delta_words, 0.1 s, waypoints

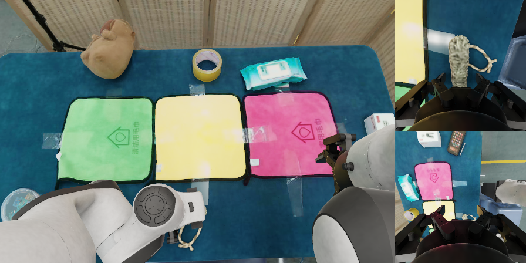R 231 496 78, -1 100 3, -2 3 -100, 85. L -72 799 40, 0 100 0, 15 0 -99, 79. Camera 822, 0 94 34, 100 0 0

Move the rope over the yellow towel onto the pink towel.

L down 6 away 2 tipaway 0 close 40
